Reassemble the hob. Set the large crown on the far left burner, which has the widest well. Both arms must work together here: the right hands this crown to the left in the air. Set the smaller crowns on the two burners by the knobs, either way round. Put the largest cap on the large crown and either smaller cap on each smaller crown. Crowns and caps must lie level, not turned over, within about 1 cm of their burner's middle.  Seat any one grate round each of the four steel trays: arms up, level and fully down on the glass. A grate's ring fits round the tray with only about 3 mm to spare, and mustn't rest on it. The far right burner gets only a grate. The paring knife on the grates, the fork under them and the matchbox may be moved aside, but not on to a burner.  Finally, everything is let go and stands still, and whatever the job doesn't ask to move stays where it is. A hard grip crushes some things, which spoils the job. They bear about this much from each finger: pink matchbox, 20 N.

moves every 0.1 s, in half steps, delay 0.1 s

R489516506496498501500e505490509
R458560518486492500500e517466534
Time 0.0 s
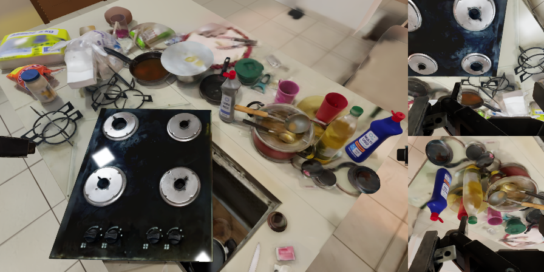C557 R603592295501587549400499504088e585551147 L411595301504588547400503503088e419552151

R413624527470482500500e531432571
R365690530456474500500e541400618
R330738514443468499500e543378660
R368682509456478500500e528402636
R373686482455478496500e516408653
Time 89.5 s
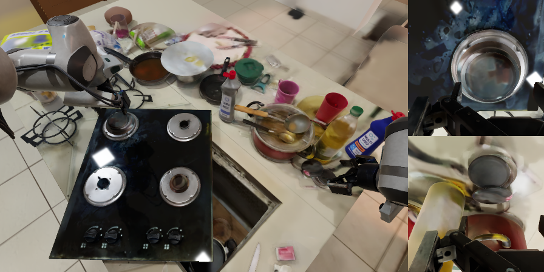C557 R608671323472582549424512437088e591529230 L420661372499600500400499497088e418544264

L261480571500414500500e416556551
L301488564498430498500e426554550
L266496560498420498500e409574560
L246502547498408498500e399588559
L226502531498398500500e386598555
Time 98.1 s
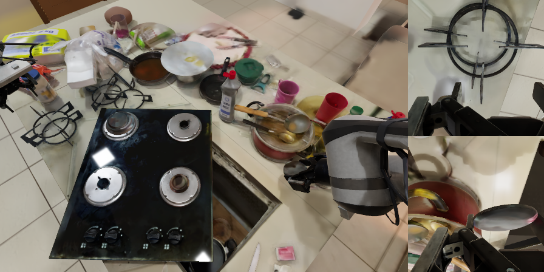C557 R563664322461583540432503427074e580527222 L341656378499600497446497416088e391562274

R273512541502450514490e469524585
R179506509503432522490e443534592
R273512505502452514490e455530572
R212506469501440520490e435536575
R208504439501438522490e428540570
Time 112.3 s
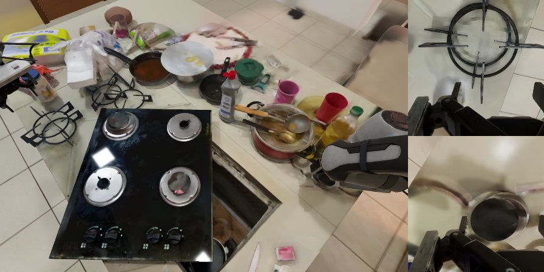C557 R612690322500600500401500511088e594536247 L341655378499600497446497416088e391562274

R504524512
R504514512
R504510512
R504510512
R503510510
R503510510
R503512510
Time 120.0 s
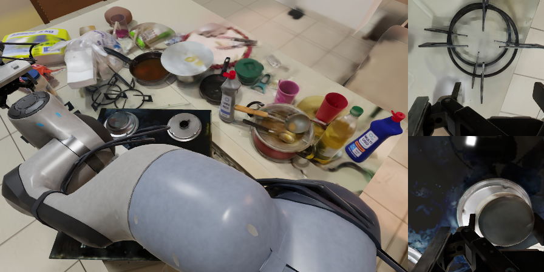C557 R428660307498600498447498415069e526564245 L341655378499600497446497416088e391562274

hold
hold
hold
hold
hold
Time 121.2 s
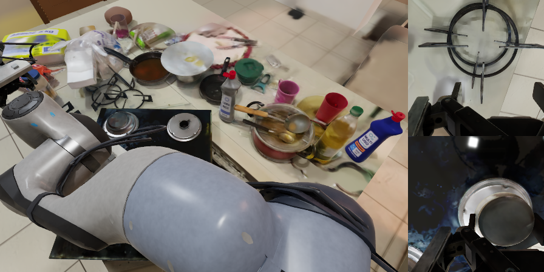C557 R427660308500600499446499416069e525567245 L341655378499600497446497416088e391562274

R457538530
R459564527
R469582522
R480570515
R485556512
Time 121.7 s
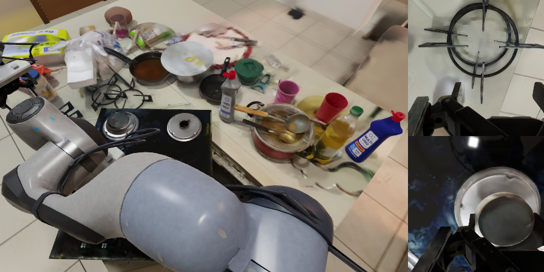C557 R423670310501600498446499416069e521576247 L341655378499600497446497416088e391562274

R485538512
R487518512
R489508509
R491502509
R491500509
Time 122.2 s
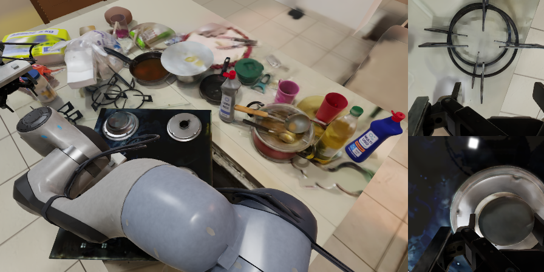C557 R422675311502600498446499416069e519581248 L341655378499600497446497416088e391562274

R491502509
R493502507
R495502507502500502519
R497504504502500502519
R499502504500500500519
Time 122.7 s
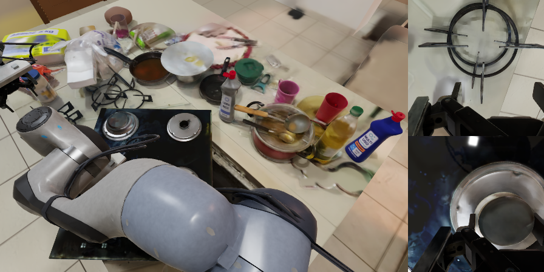C557 R421675311500600499446499416077e519581248 L341655378499600497446497416088e391562274

R500502502500500500510
hold
R502504500
hold
hold
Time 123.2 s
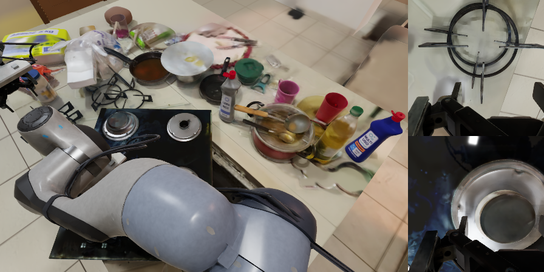C557 R421675312500600499446499416088e519581248 L341655378499600497446497416088e391562274

hold
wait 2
R500480498
R502462498
R513434490
R528412480
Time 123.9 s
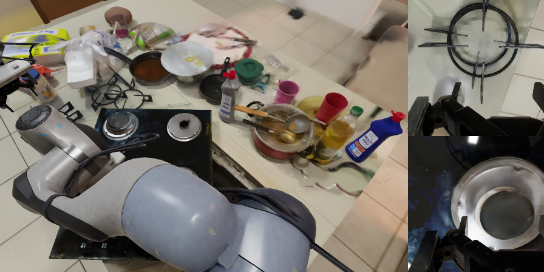C557 R420672312499600500446499416088e520579248 L341655378499600497446497416088e391562274

R545414470
R563424458
R561452460
R552476465
R539492475
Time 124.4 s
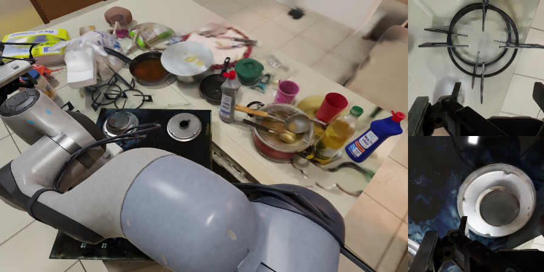C557 R424660310499600500446499416088e523571246 L341655378499600497446497416088e391562274

R528500480
R522502485
R519498488
R521498487
R523502487
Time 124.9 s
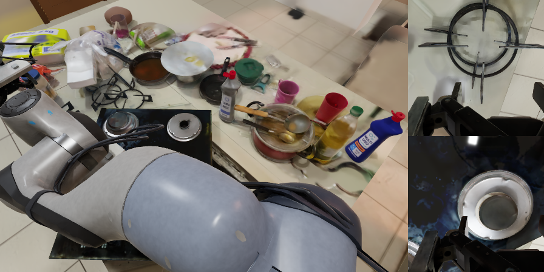C557 R425659309498600500446499416088e525567245 L341655378499600497446497416088e391562274

R521512489
R513516492
R506516497
R500510502
R497504504
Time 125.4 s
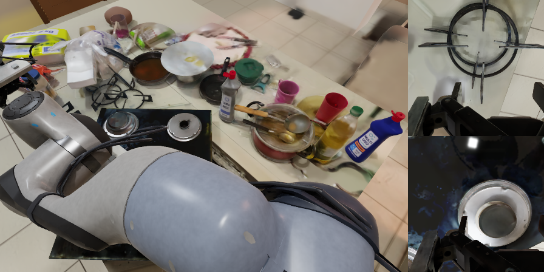C557 R428660307500600499446499416088e526564244 L341655378499600497446497416088e391562274

R495500505
R495500505
R495500505
R495500505
R495500505
R495500505
R495500505
R497502504
R496504502
R498504502
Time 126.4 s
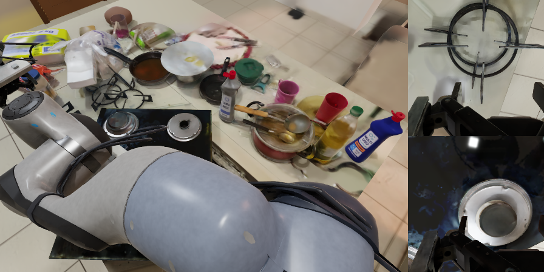C557 R427659307500600499446499416088e526564244 L341655378499600497446497416088e391562274

R498504500
hold
hold
hold
R504498498
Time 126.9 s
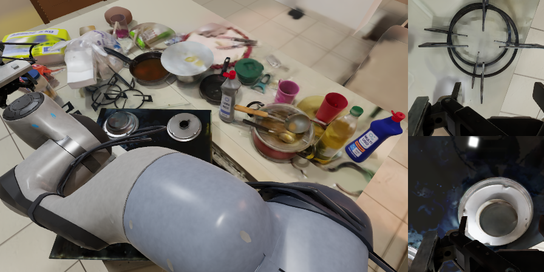C557 R427660308500600500446499416088e526565245 L341655378499600497446497416088e391562274

R504498498
R508496501e504494499
R521490509e512484500
R543478523500504500500e527468503
R573466537500508500500e543448503
R609452548500512500500e565424502
R644440550498514500500e586400495
R673434544498516500500e605384484
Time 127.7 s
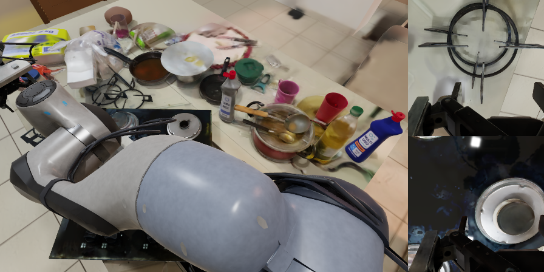C557 R436656316500600500441500419088e531560246 L341655378499600497446497416088e391562274

R698432533498516500500e621374470
R716436520498518502500e633370455
R732442502500518502500e643370439
R744450483501520504500e649376420
R751460462501520504500e653384402
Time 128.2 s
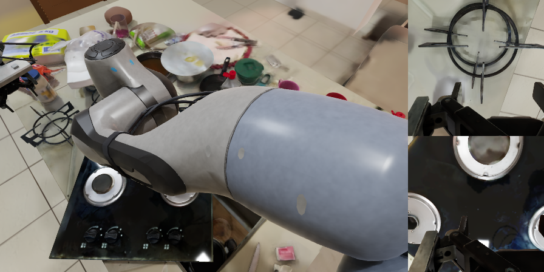C557 R472644327501600499431500428088e550543242 L341655378499600497446497416088e391562274

R753470441501520504500e651396386
R750482421502520504500e647410370
R740492405502520504500e637426357
R726504390504520503500e625442347
R708514380504520503500e612458340
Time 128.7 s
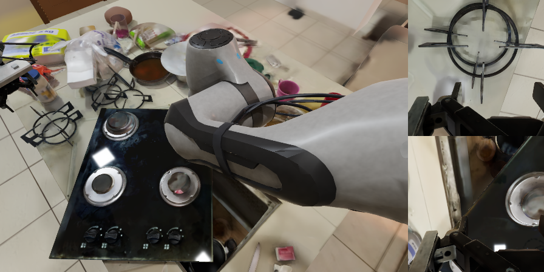C557 R511640321502600497422500438088e570530229 L341655378499600497446497416088e391562274

R690522377505518505500e598472340
R672528377507518505500e585484344
R650532384507516505500e571494350
R625532391507514505500e557502362
R601530404507510505500e545508379
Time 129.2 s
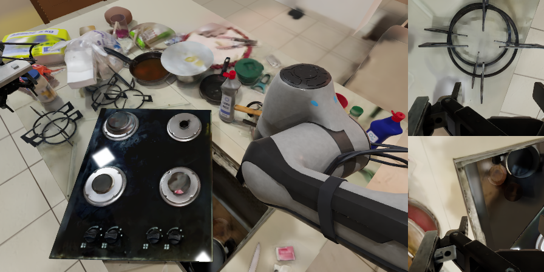C557 R545645302502600497414500449088e584525207 L341655378499600497446497416088e391562274

R577526422507508505500e535510397
R553518441507506505500e526510420
R531512462506502503500e519508441
R519506475506500503500
R512504482506500503500
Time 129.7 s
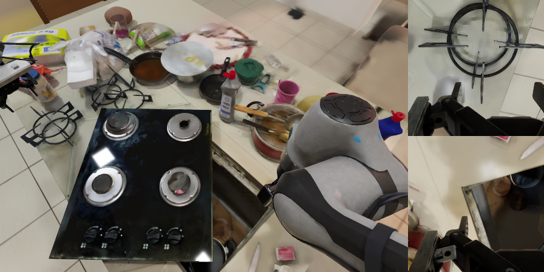C557 R554648294501600497412500452088e588526196 L341655378499600497446497416088e391562274

R512504484506500503500
R512504484506500503500
R512504484504500503500
R512504484
R508502487
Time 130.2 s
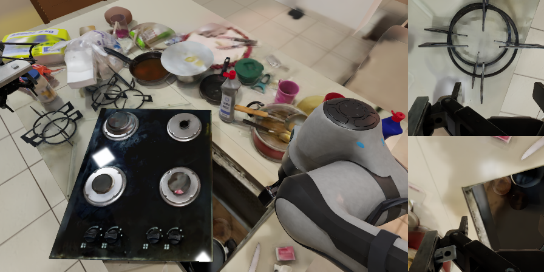C557 R555648293501600499412500452088e589526194 L341655378499600497446497416088e391562274

R505500491
hold
hold
R497500504
R497502504
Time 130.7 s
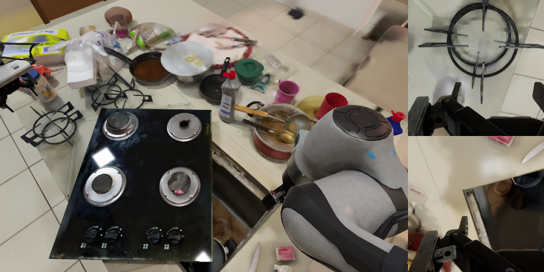C557 R556648292500600500412500452088e590526191 L341655378499600497446497416088e391562274

R497502504
R497502504
R497502504
R497502504
R497502504
R495502505
R494502503
R494502503
R494502503 L494518515500502502470
R496502502 L488534530499502504470
L483562539499502506460
L480584547499502506466
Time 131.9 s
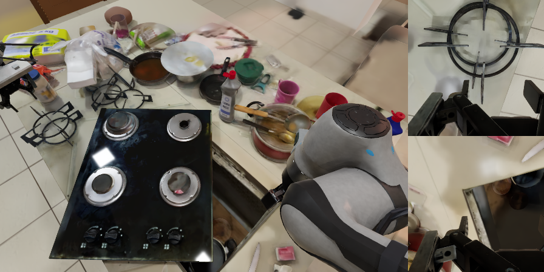C557 R556648292500600499412500452088e590526192 L341658380499600497446497416057e390565275

L485574540499502506478
L488564534499500506489
L489552526
L492540517
L492536513
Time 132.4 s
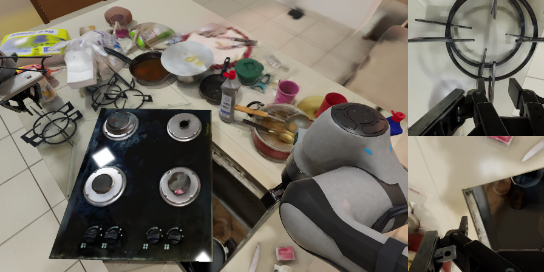C557 R556648292500600499412499452088e589526193 L339671383499600496445496417035e389574280

L495524511
L495514507
L495506507
L497502506
L497502506
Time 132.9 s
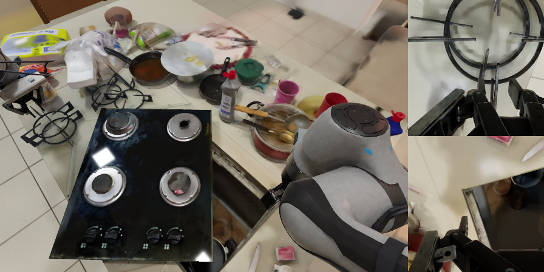C557 R556648292500600499412499452088e589526193 L339673383498600496445496417035e388576280

L497502506
L497502506
L497502504
L498504502501500504465
L496504501500500502465
L496504499500500502467
L498504498500500500484
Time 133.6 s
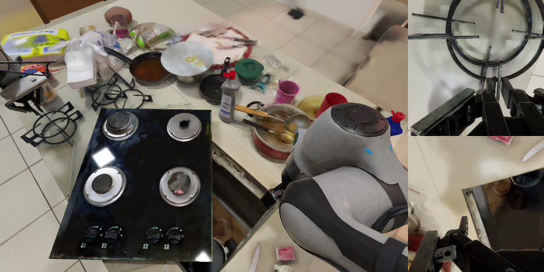C557 R556648292500600499412499452088e589526193 L339673384496600496445495417003e389576280

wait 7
L500486498
L500468498
L500438498
L502408500
L504392499
L507390495
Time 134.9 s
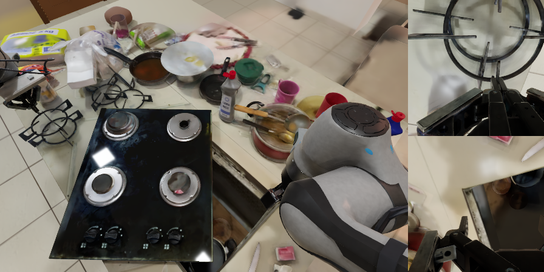C557 R555648292500600499412499452088e590526193 L338667385495600497445495416003e389574280

L507416493
L509446493
L509468493
L509480493
L509480493
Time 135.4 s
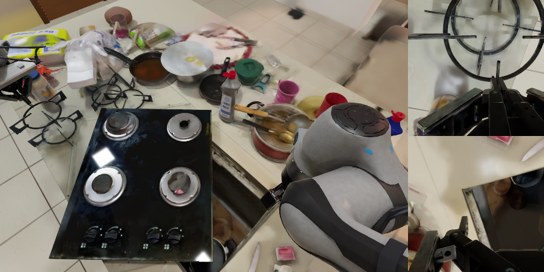C557 R556648292500600499412499452088e590526193 L338659385495600497446495416003e390571279

L507480495
L506482499
L506486499
L504492501
hold
